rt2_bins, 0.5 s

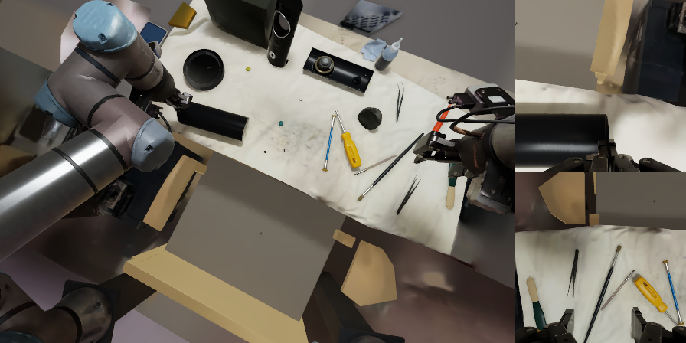R 494 -400 495, 0 0 -100, 31 95 0, 64. L 602 193 364, -1 0 -100, 17 99 0, 4. Camera 380 -100 1000, 11 9 -99, 13 -99 -7

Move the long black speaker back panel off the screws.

0 128 128 128 128 128 128 70 128 129 128 128 128 128 255
